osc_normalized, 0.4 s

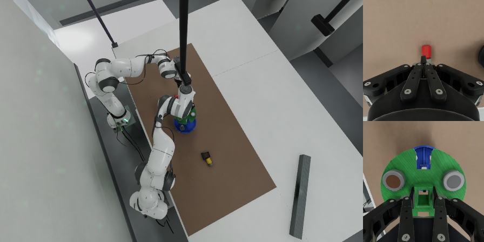R 480 50 317, 0 0 -100, 100 -10 0, 33. L 561 333 176, -1 0 -100, -13 -99 0, 0. Camera 273 -331 1453, 13 28 -95, 91 -42 0

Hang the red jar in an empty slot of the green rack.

[0.012, -0.006, -0.039, 0.000, 0.000, 0.000, 1.00, 0.000, 0.000, 0.000, 0.000, 0.000, 0.000, 1.00]
